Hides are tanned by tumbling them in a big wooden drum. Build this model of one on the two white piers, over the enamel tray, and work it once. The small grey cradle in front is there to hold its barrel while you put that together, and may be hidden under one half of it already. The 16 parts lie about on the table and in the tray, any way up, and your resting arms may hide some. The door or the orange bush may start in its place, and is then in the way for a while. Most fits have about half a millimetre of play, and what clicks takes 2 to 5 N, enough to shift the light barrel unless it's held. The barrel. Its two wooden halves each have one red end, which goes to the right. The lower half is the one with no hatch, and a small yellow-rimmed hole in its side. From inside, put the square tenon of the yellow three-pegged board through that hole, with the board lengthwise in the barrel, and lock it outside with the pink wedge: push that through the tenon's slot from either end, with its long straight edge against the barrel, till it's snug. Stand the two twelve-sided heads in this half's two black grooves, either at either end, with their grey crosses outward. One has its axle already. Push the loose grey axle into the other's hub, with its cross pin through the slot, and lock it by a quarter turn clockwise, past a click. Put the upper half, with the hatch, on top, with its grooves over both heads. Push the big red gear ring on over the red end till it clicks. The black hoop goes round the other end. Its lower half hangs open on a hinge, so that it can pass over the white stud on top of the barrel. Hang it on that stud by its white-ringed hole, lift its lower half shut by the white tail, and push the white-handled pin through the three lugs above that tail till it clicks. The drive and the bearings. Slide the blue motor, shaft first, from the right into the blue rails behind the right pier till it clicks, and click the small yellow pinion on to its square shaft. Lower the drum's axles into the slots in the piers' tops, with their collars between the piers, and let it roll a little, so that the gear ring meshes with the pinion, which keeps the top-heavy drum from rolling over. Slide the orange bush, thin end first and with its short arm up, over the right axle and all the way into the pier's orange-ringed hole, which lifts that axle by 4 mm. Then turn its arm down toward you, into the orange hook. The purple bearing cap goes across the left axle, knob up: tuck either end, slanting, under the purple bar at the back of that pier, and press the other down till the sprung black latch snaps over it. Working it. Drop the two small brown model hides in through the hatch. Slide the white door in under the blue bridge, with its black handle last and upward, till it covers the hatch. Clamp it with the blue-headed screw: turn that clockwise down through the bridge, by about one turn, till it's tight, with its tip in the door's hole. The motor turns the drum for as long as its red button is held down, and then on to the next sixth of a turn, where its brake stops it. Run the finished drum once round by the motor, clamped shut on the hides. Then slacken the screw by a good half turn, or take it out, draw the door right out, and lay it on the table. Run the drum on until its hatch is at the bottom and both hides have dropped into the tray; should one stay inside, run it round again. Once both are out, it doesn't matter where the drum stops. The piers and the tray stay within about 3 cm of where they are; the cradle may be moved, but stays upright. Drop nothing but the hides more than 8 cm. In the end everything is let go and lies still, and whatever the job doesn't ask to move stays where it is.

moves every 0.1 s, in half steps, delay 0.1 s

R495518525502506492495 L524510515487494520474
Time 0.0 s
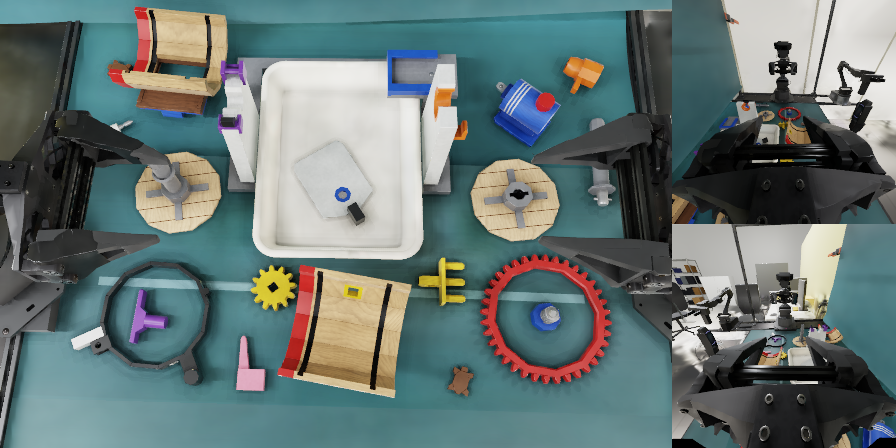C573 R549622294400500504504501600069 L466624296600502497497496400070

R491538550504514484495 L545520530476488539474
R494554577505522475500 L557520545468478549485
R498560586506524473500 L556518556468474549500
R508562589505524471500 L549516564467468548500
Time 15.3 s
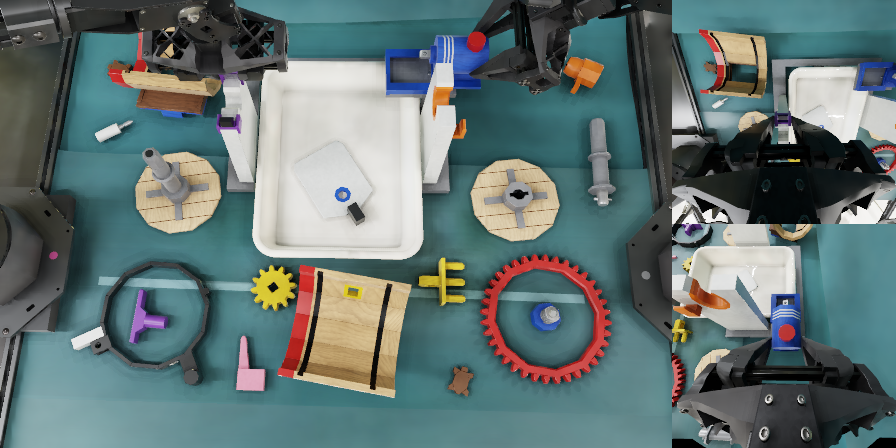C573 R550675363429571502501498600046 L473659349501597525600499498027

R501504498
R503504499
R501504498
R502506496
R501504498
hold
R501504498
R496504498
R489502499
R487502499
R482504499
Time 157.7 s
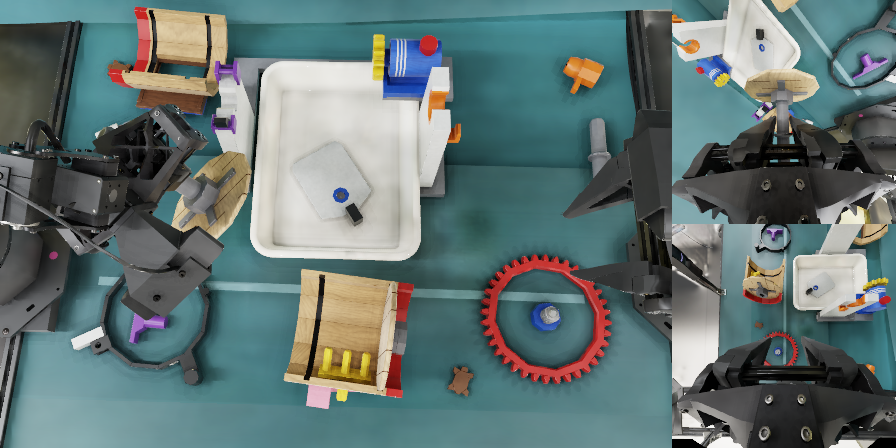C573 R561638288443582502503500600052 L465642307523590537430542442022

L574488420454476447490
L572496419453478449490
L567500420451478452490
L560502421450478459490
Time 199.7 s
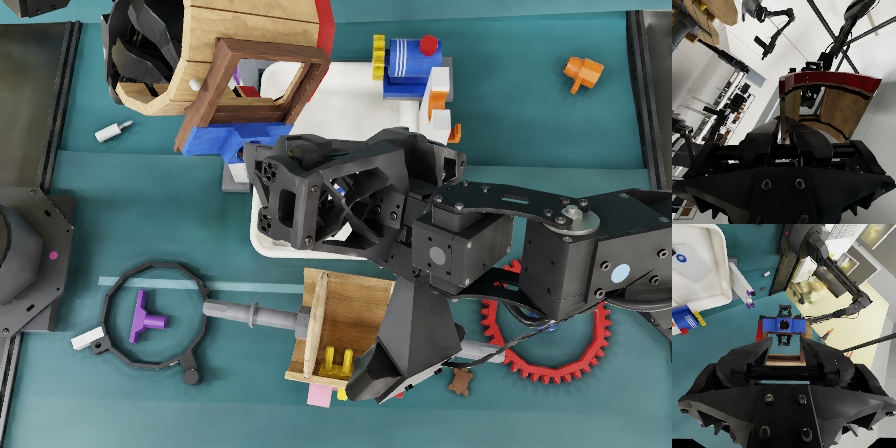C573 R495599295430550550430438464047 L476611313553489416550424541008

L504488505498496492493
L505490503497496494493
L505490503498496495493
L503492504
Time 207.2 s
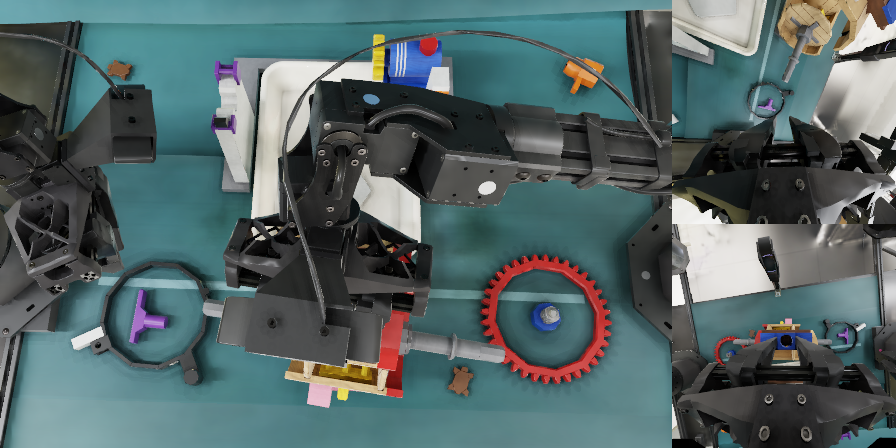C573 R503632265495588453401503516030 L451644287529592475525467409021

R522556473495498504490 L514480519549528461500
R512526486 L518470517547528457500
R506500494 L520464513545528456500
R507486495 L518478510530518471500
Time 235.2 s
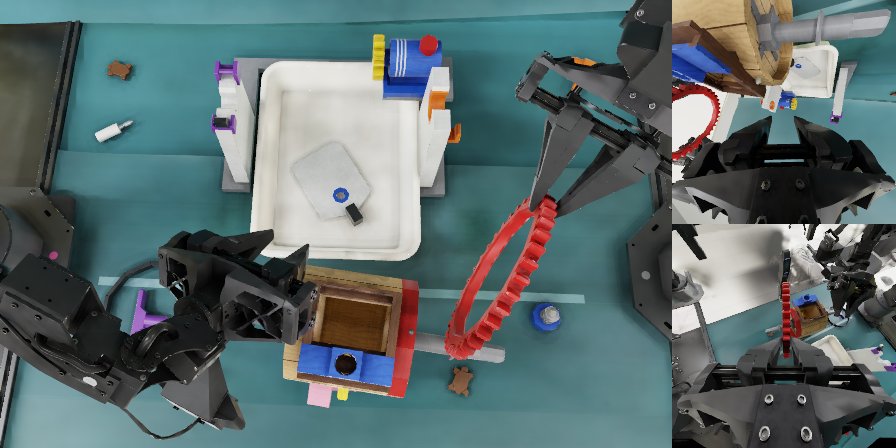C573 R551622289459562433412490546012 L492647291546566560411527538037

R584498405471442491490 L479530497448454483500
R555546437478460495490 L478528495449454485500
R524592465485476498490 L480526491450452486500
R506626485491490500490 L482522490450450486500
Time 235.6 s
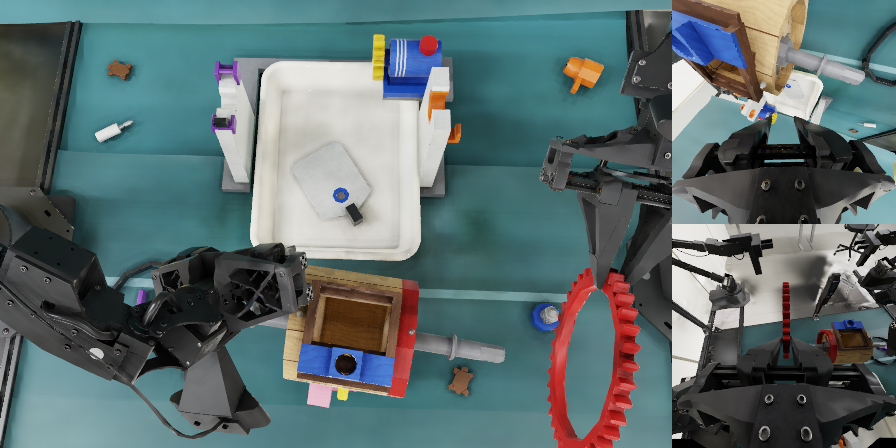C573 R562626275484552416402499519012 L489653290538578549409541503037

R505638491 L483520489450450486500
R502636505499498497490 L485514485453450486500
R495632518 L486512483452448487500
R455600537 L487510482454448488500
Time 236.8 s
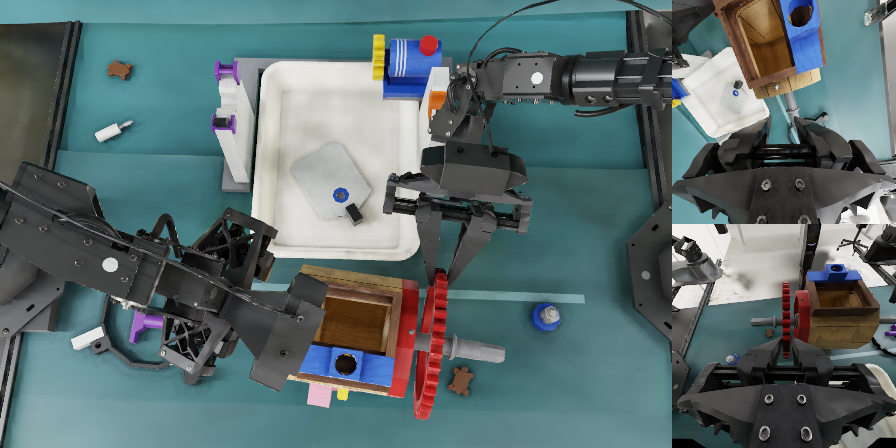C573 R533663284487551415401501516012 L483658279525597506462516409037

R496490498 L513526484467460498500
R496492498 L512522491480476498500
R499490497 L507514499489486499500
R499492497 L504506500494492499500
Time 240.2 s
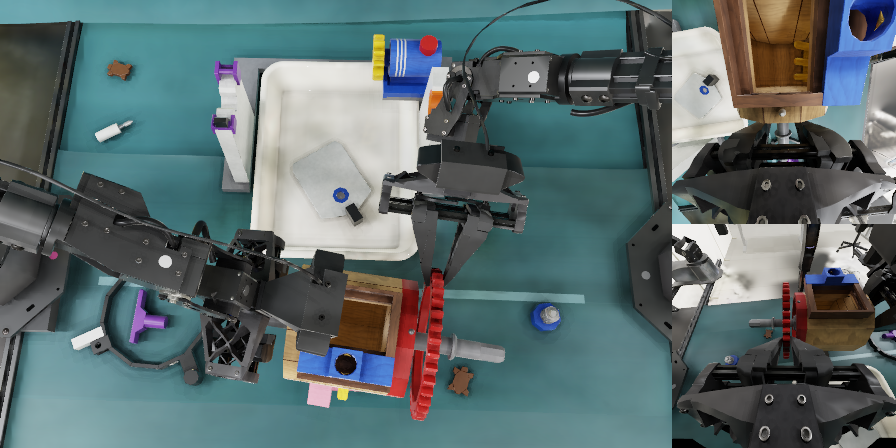C573 R532662284487550415401500515012 L487673276526596495483500401032

L500500500500500500483
L501500498500500500492
L501500498500500500492
L501500498500500500492
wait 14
R495500502
R489500503499502502490
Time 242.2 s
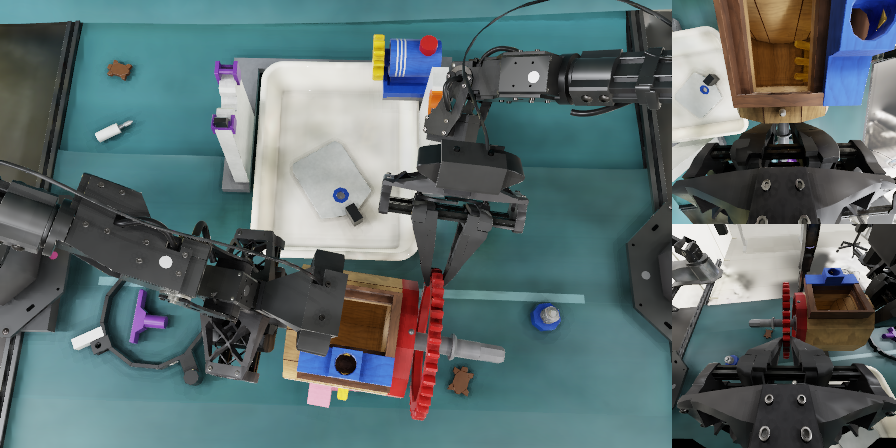C573 R532662284487550415401500515012 L487673276526596495483500401018

R486500504
R489504503
R494506503
R498508499
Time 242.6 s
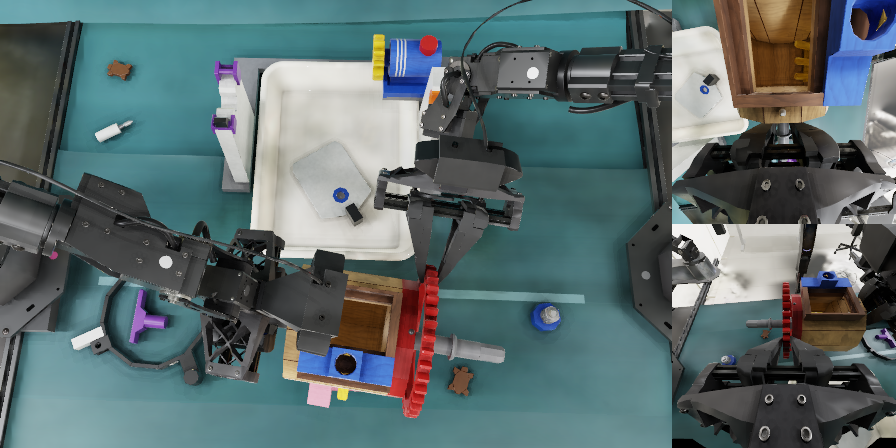C573 R530661284485550415401498516012 L487673276526596495483500401018

R498510499
R498510499
R498510499
R500508500
R500504500
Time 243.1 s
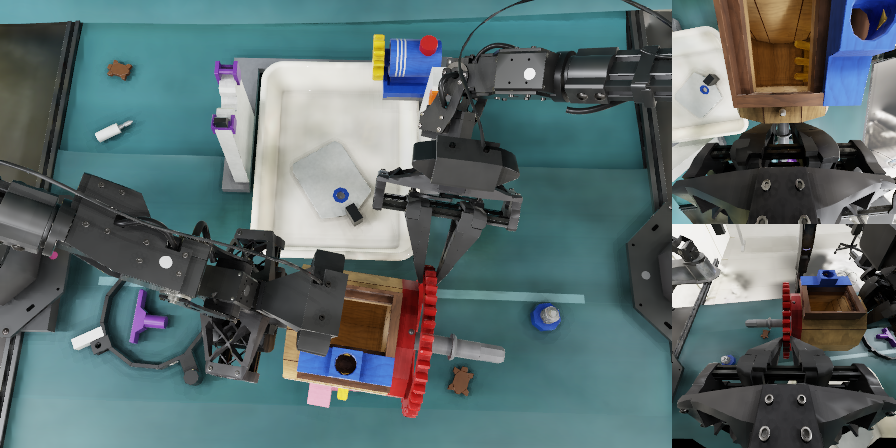C573 R530661284486550415401499516012 L487673276526596495483500401018

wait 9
R497500501
hold
R496500500
R495498502
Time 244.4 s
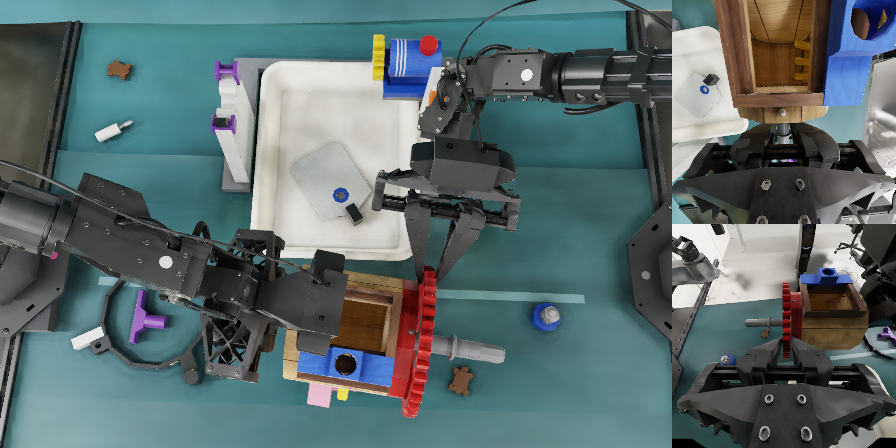C573 R530662285486550415401499516012 L487673276526596495483500401018

R493498501
R493498501
R493500501
R495498502
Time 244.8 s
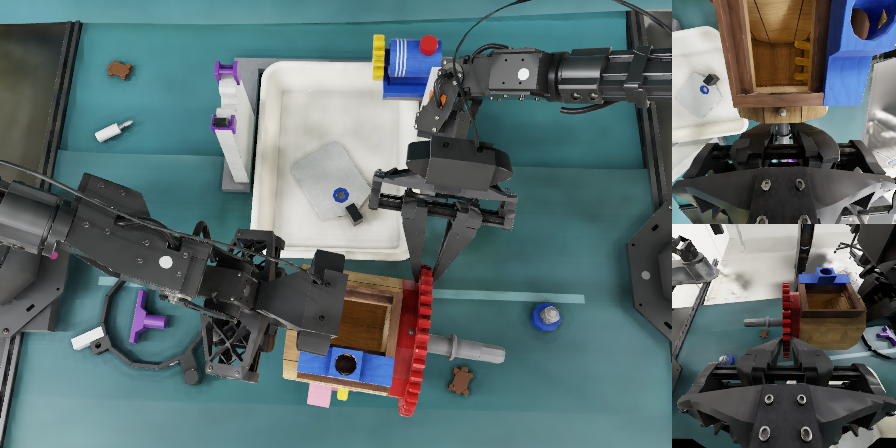C573 R529662285486550415401499516012 L487673276526596495483500401018

R495498502
hold
hold
hold
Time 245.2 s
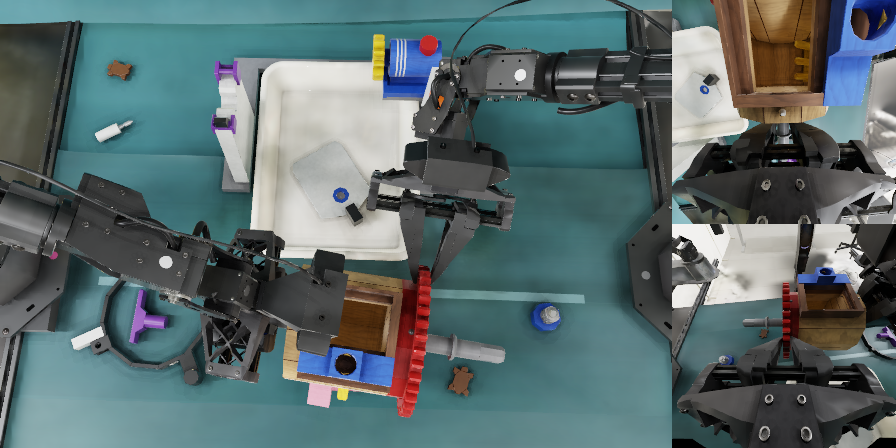C573 R528662285486550415401500516012 L487673276526596495483500401018

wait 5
R494498503500504500490
R486498504501508503490
R487498502501506503490
R485498503500506504490
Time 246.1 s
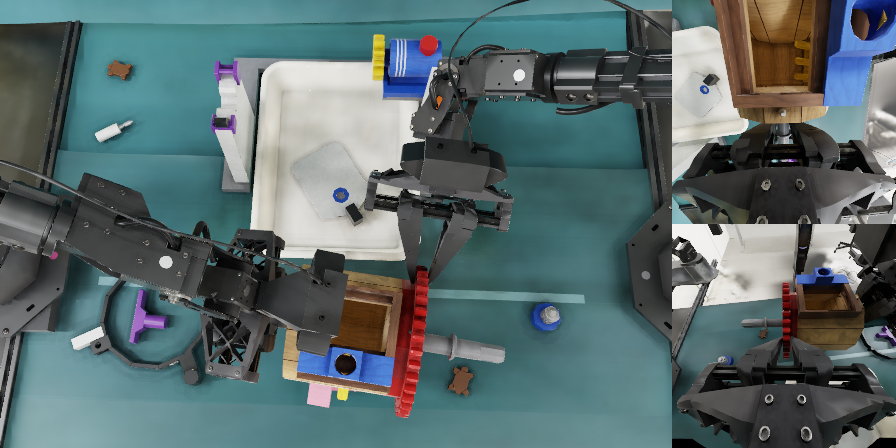C573 R527662285485550415401499517012 L487673276526596495484500401018

R485500503500506504490
R487498502500506504490
R487498502
R485498503
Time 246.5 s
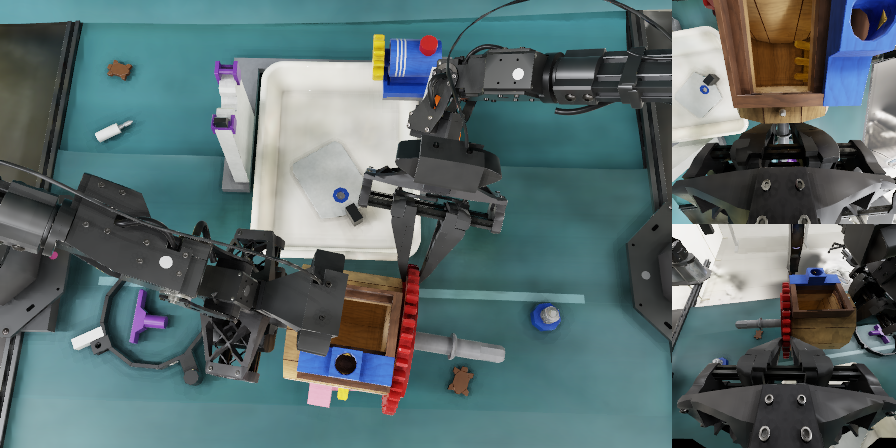C573 R525662285482550415402498520012 L487673276526596495484500401018

R487498502
R485498503
R482498504
R484498505
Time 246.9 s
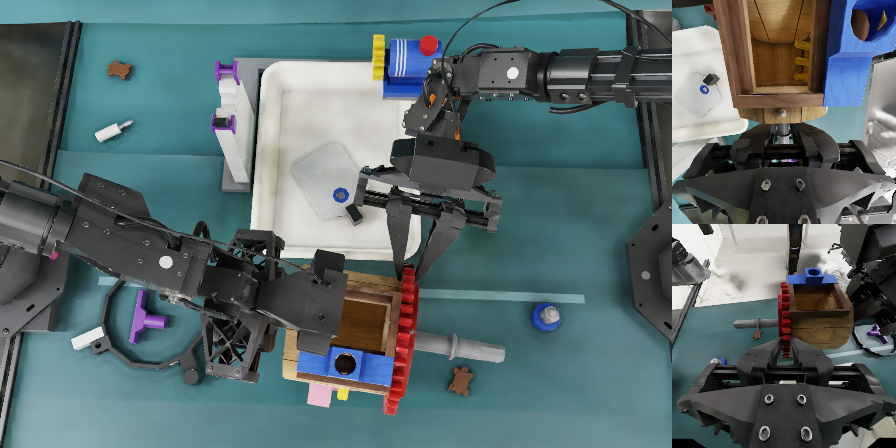C573 R524662285482550415402498519012 L487673276526596495484500401018

R500500500500500500490
hold
hold
hold
R500500500500500500518 L500498500500500500518
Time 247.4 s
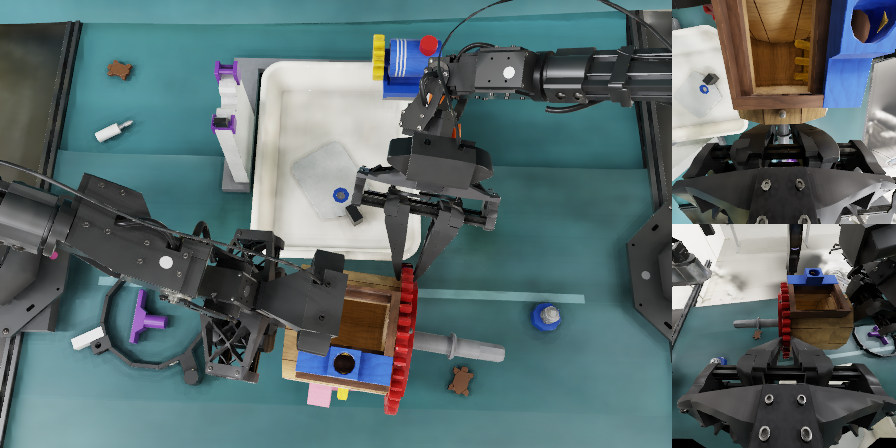C573 R524662285483550415402498519012 L487673276526597495484500401018

R500500500500500500518 L500498500500500500518
R500500500500500500514 L500496500500500500513
hold
hold
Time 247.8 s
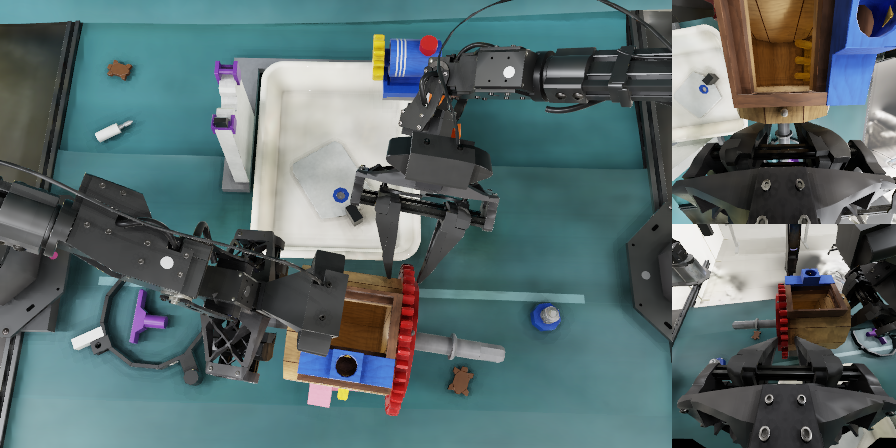C573 R523662285482549415402498520028 L487673276526597495484500401035

hold
hold
R505492516 L493472501
R508482532 L486444501
R515472536505502491500 L461424476500502500500
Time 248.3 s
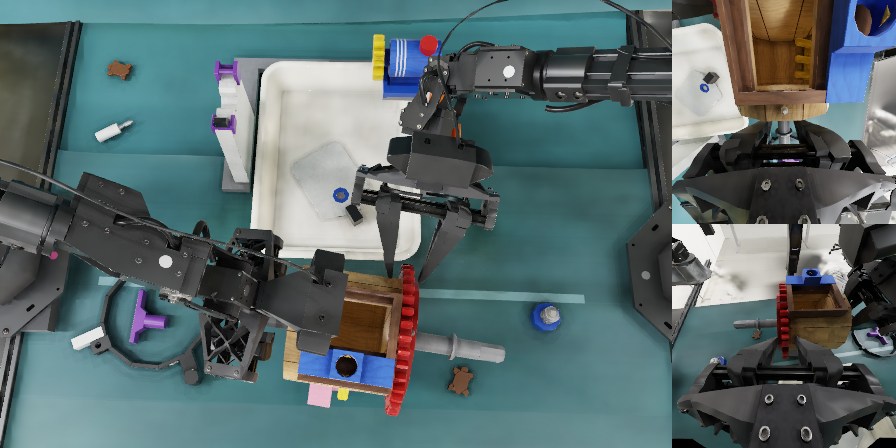C573 R524661286483550415402498518028 L486671276525597496484500401035

R522468530509506484500 L439418453502504501500
R529468505517508477500 L435462444513520514500
R534470489523508474500 L441506449524534527500
R541472472528512470500 L452540467530540537500
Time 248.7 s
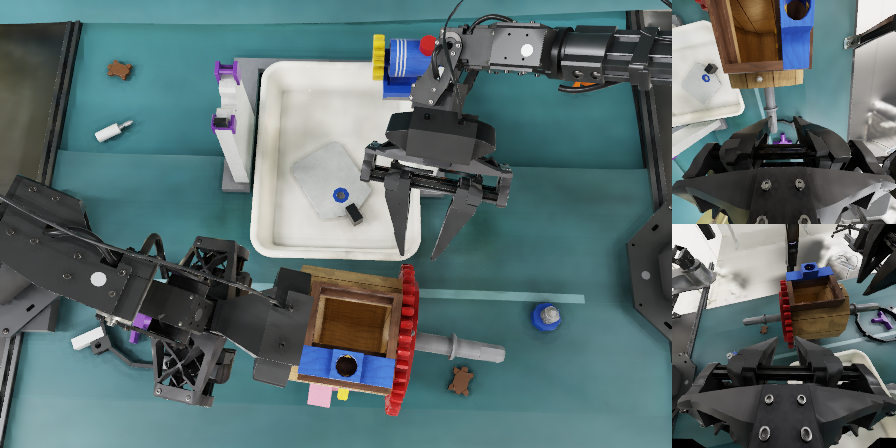C573 R527657291485557419403509524028 L477661270520598498478503403035

R548478463533516466500 L459552475531542540500
R554478464537524466500 L461554483531542540500
R560476467539530467500 L460552485531542540500
R561476477541538472500 L459546487532542541500
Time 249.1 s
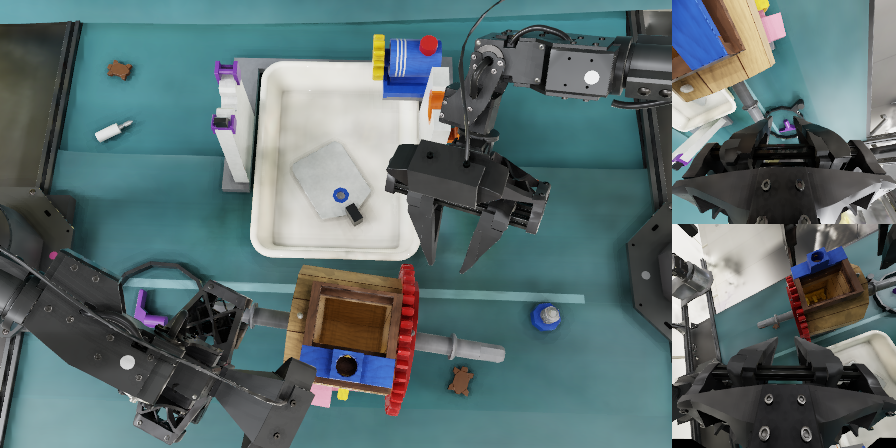C573 R535652286490574434411523540028 L470670265498599514452512413035

R562476484540542477500 L459542487532542541500
R558476491540546486500 L460538489532542541500
R557478495538548489500 L461536492531542542500
R552484501533552498500 L460530494533540543500
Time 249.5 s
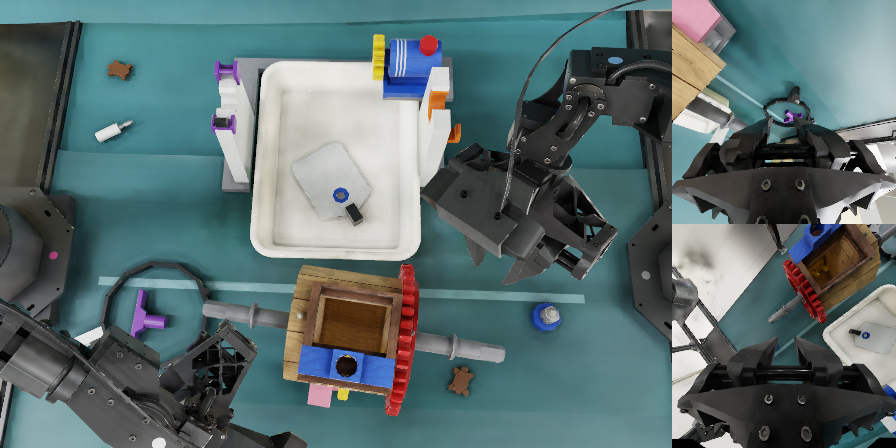C573 R545647284485589458431522569028 L463677263481592535429512431035

R549490506532554504500 L460526494534538542500
R544492511525554512500 L478520478533536539500
R541490513523554517500 L498516462530532537500
R534486517516554525500 L515522465519520524500
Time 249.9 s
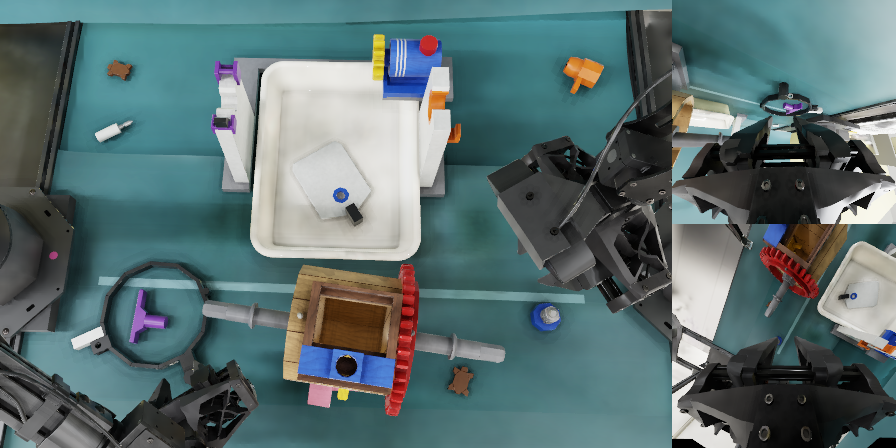C573 R554643285471594481461507592028 L459682260471577557413504451035

R530486516511554529500 L523530474509508512500
R524482518503550536500 L517520489504502505500
R523480517499546538500 L507508499
R511490513502528526500 L500498504
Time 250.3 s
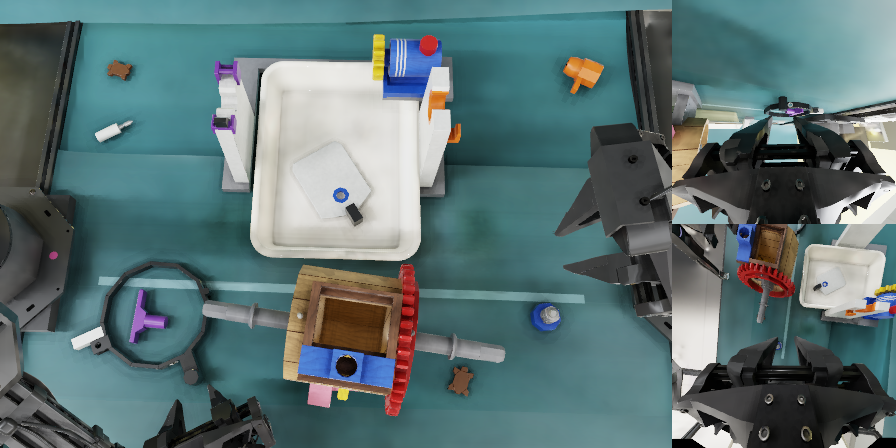C573 R560638287449586498495500600028 L462686255470571563410500457035

R500502504503510511500 L499496506
R495512504 L497496505
R495514502 L499496506
R495510502 L499498506
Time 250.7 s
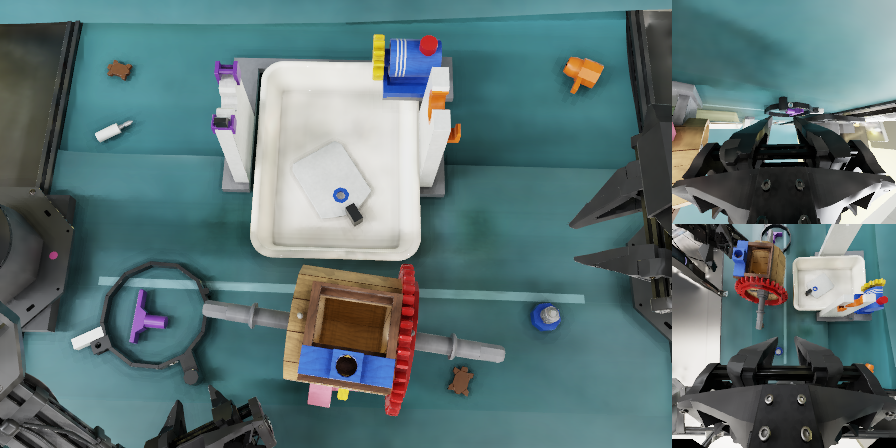C573 R561636288442581502504501600028 L462686255470571564410500457035

R493510501 L500500504
R496512500
R498508499
hold
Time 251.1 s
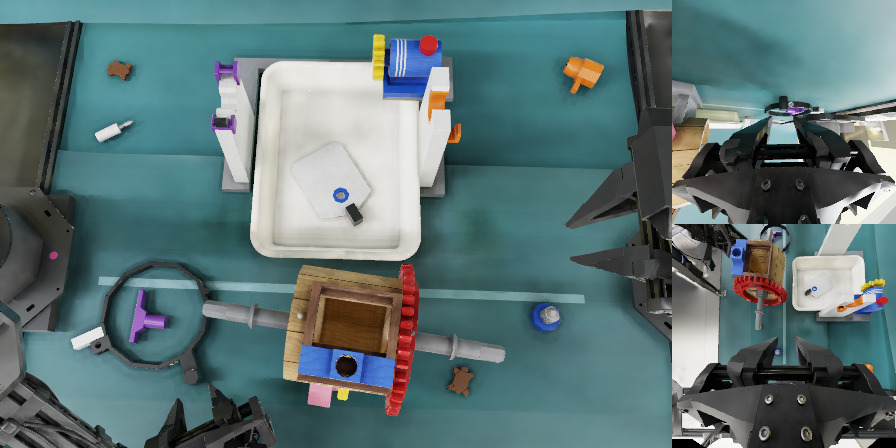C573 R561637288442582503504500600028 L462686255469571564410499457035

hold
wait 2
L491512511
L486522522
L485524526
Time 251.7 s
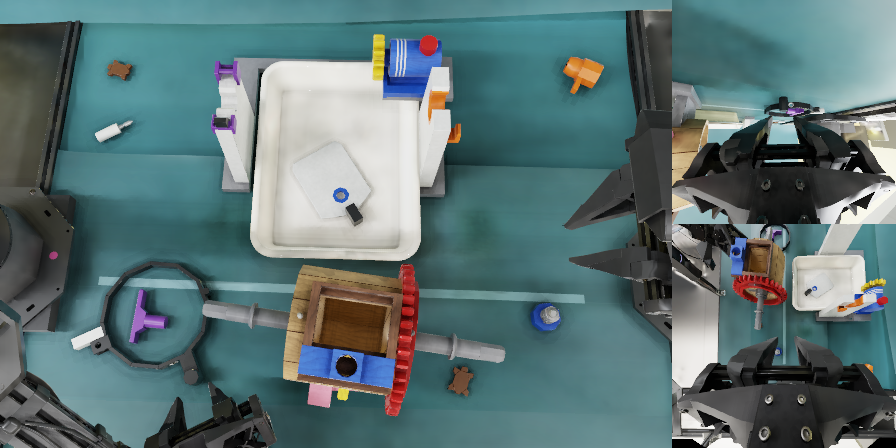C573 R560637288443582503504499600028 L461688256469570564410499457035

L486520525500502500500
L491510516
L493506512
L494504511
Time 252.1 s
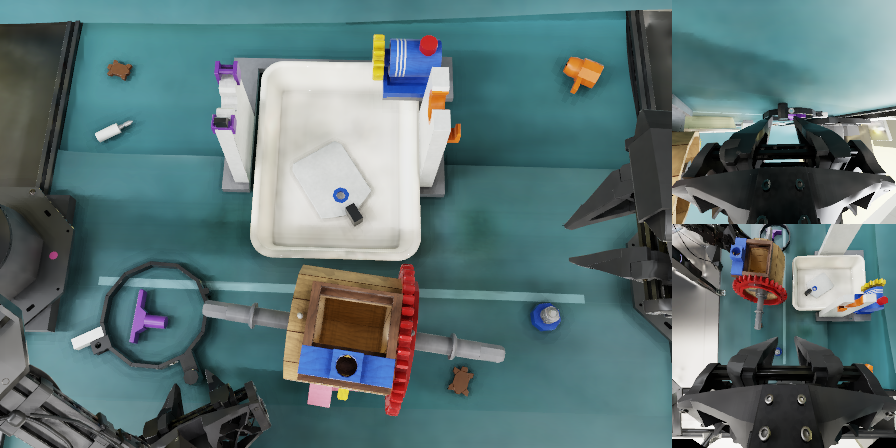C573 R560637288443582503504499600028 L459692260469570565409498458035

L493506512
L493506512
L494506511
L496504511
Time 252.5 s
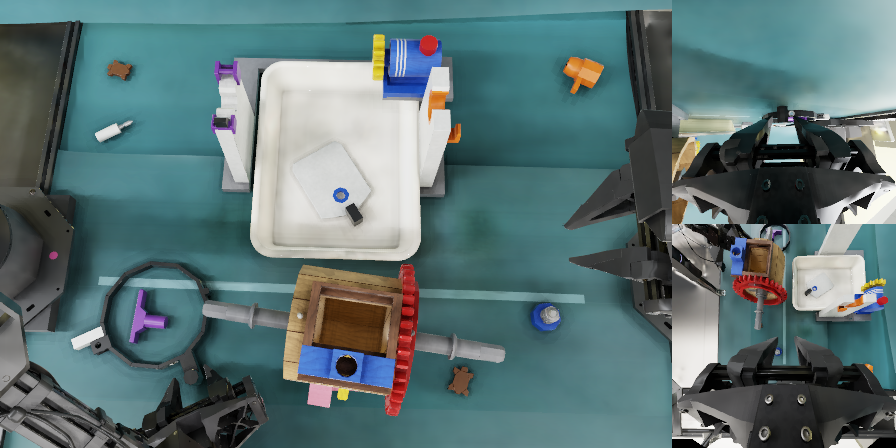C573 R560637288443582503504499600028 L458694261469570565409498459035

L496500507
L498498504
L497496501
L499494502
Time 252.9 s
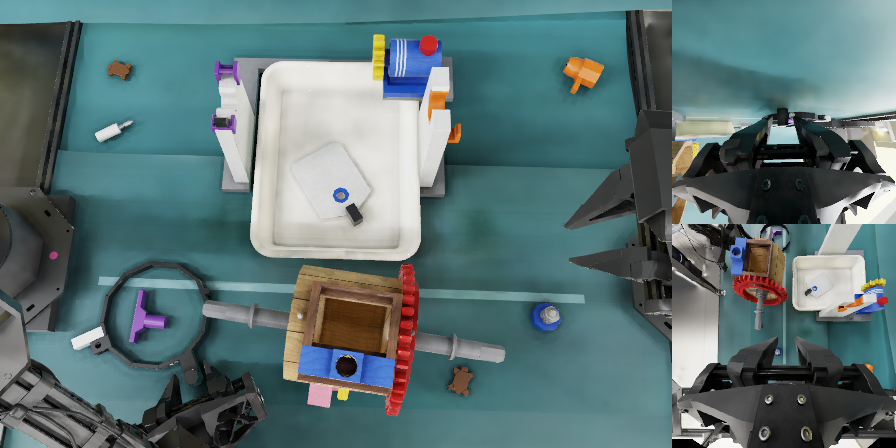C573 R560637288443582503504499600028 L458695262469570564409498459035

L499494502
L499494502
L499496502
hold
L500500500501500498473
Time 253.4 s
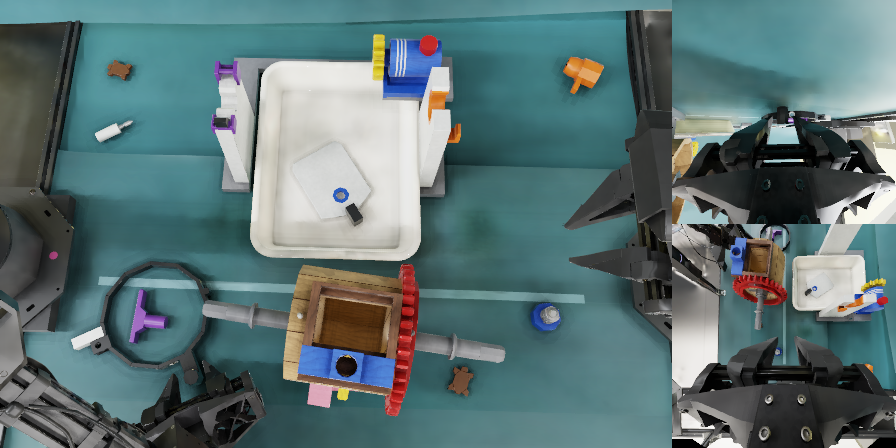C573 R560637288443582503504499600028 L458694263469570564409498458035

L500500500501500498473
L500500500500500500484
L498500499500500500492
L501500498500500500492
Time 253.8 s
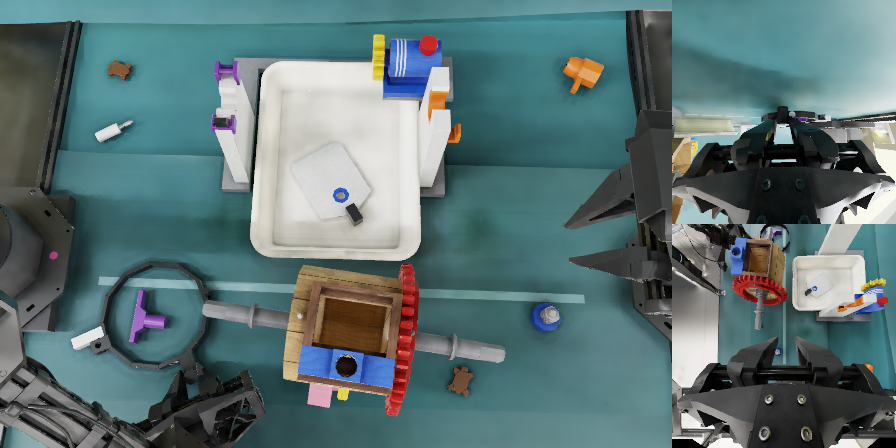C573 R560637288443582503504499600028 L458694263470570564409499458017

L498500499500500500492
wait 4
L506472489
L509444480
L513412477
L515394481
L509392487
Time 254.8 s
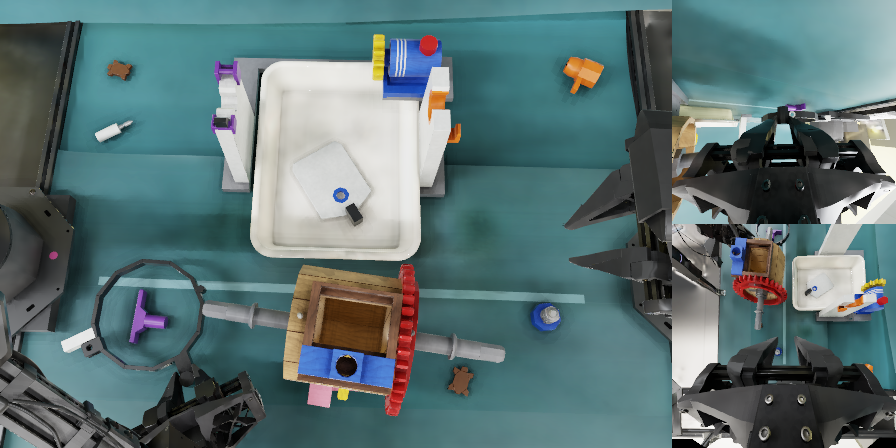C573 R560637288443582503504499600028 L459684262468569565410500456017

L508398490496500498490
L513416498492492493490
L520428504488486489490
L528450511485478485490
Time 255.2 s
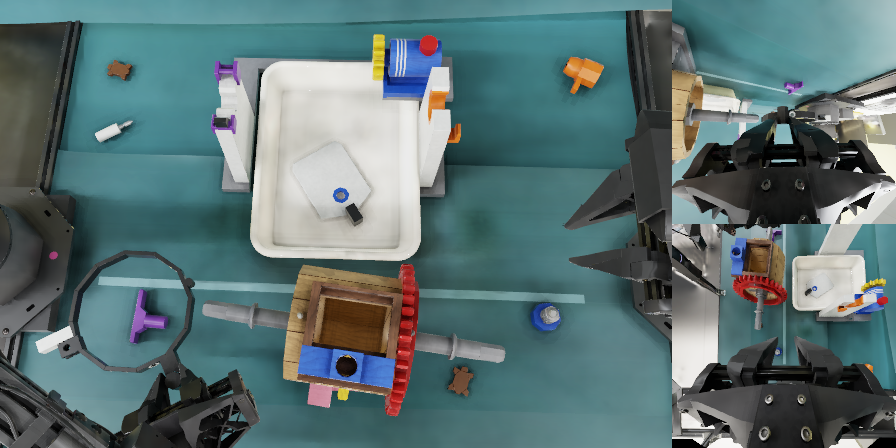C573 R560637288443582503504499600028 L460668261468571562411500455017

L535466515485472482490
L537474516485470482490
L538476514485472482490
L540474518482468479490
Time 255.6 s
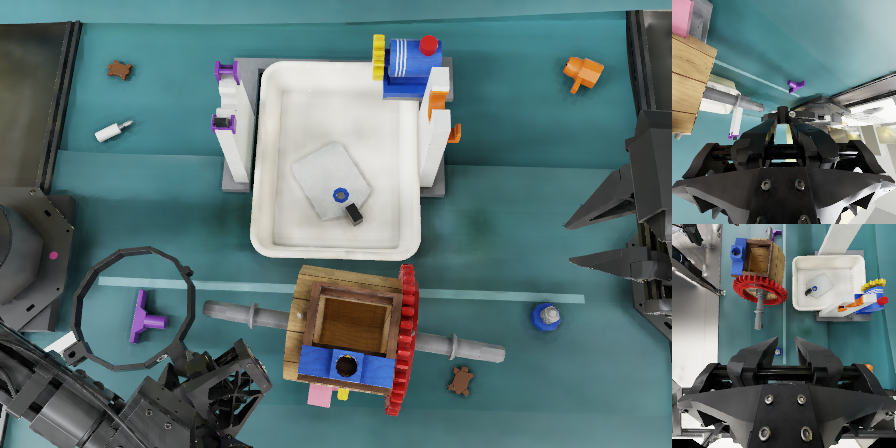C573 R560637288443582503504499600028 L464663264466579551419503441017

L546470521481464476490
L553464529479456472490
L559456535478450470490
L562450541477446467490
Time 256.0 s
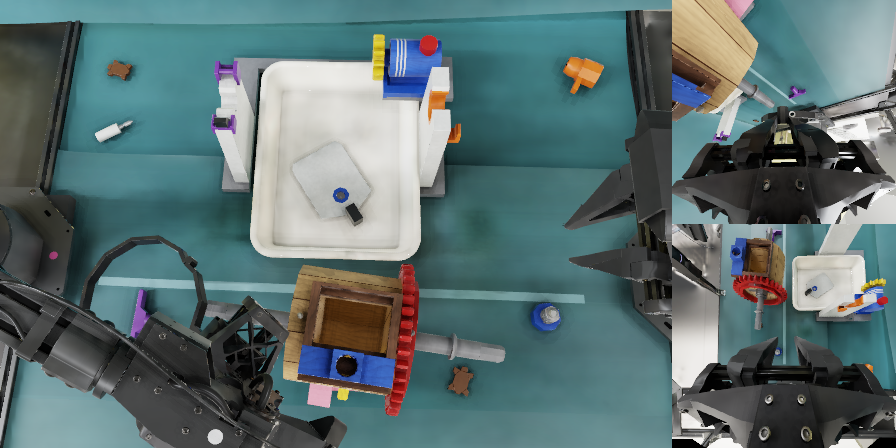C573 R560637288443582503504499600028 L470658268466587535436506423017

L562446545475446466490
L561444547476448464490
L559440551477450462490
L549448539478462453490
